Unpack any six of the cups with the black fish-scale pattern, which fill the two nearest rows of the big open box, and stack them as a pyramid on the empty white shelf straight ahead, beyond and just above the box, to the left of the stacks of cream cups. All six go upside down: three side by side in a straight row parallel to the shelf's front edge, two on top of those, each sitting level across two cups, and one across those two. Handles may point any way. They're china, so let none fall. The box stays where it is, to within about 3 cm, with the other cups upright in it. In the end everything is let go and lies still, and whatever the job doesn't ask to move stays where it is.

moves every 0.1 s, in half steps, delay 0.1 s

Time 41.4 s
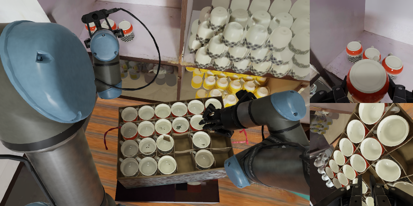C563 R532689321448584514566550444017 L439658408474560576594498534068

R522540461504458476500 L494502504
R510516484501484492500
R504506495501494496500
hold
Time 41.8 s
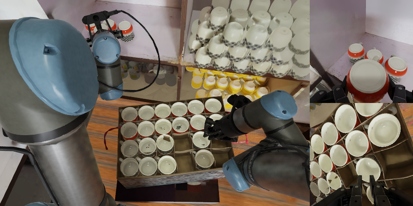C563 R536695315458590505584541464017 L438658409472558577594501533068

hold
hold
hold
R498502499496500488500 L494498519
R494502500493500478500 L487498538
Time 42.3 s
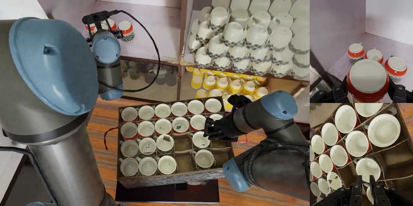C563 R536695315458591505584541464017 L438658410472558577594500533068

R484502503488498456500 L472500583
R481504506486498442500 L461504609
R480526504485498444500 L454506630
R485552501490500456500 L456508624
